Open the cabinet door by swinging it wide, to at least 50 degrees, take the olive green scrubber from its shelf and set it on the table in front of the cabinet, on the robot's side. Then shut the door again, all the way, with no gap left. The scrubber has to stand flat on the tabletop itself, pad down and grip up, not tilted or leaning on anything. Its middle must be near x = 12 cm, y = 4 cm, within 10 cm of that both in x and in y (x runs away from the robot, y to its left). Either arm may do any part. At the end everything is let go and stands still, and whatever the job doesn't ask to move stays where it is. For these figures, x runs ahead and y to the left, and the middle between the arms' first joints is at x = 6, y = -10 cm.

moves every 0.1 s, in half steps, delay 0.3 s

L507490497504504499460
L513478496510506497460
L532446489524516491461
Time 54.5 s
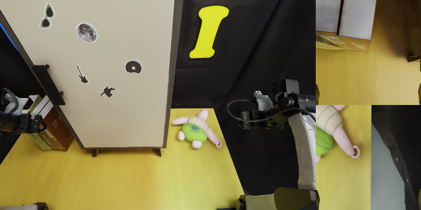C546 R597631354499590544600500504098 L375632348500589546600498504098

L549416481538526487481
L573372472557538480490
L588346466570544478500
L600330464576552475500
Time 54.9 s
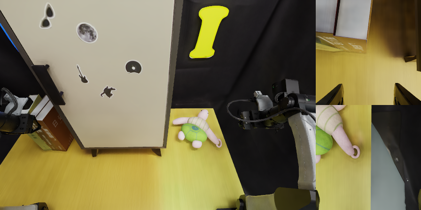C546 R597631354499590544600500504098 L377630348503587550600496501045

L608330463579556473500
L608330467579558471500
L610330468579560471500
L604330467577558473500
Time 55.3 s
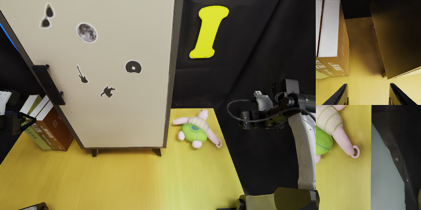C546 R597631354499590544600500504098 L388609342521565573598490481040

L598332464574554474500
L586352466566548479500
L573370468557542482500
L550406477542530486500
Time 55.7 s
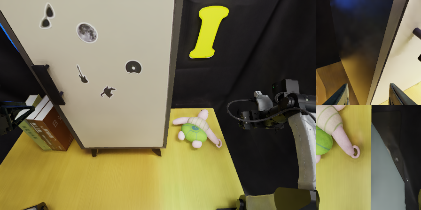C546 R597631354499590544600500504098 L400589338544536582589489457040

L532432489530520488500
L519456495517512492500
L511470492511508496500
L507480493508504497500
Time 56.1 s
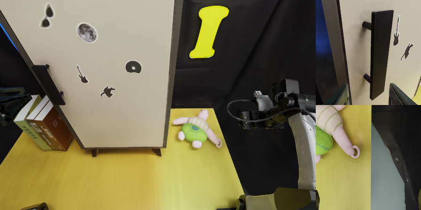C546 R597631354499590544600500504098 L412570332563506577577498437040

L505484493507504497500
L505486493504504499500
L505490493
L503492494
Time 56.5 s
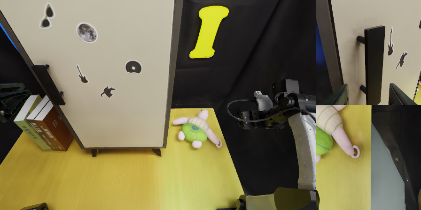C546 R597632354499590544600500504098 L413566332566501575575500434040

L503492494
L501492496
L503494496
hold
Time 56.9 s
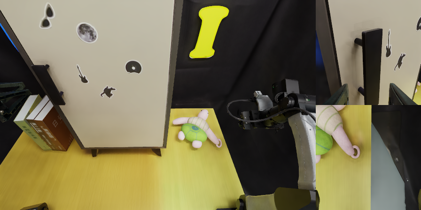C546 R597632354499590544600500504098 L414566332567500574574499433040

hold
L497502504
L497502504
L497502504
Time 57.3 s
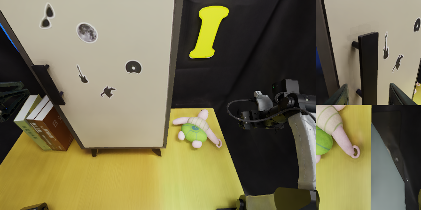C546 R597632354499590544600500504098 L414565331568499574574500432040

L497502504
hold
L503510508500502500500
L508518515500506500500
L518534529500512500500
L525544538500516500500
L535532539502520500500
L539514536506522501500
L540498528508522501500
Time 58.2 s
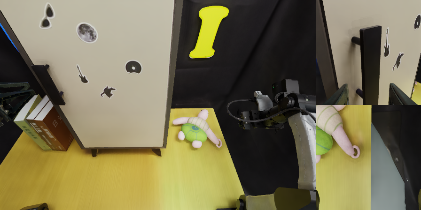C546 R597632354499590544600500504098 L416568334571500570570499429040

L539500522506520501500
L529500498504510501500
L520500475
L512496447504494501500
